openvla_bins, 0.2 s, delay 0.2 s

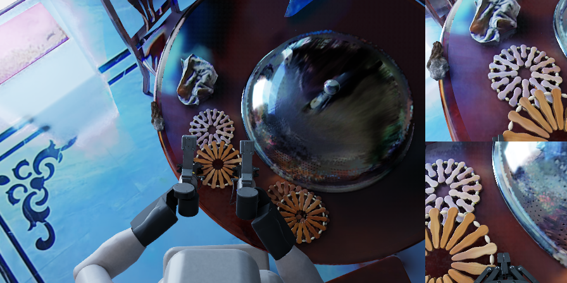R 113 81 1278, 6 -34 94, 100 6 -4, 0. L -74 71 1284, 1 -35 94, 100 5 1, 0. Camera 1272, -1 -35 -94

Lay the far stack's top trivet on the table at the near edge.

131 150 127 127 127 126 0 131 151 127 128 126 127 0
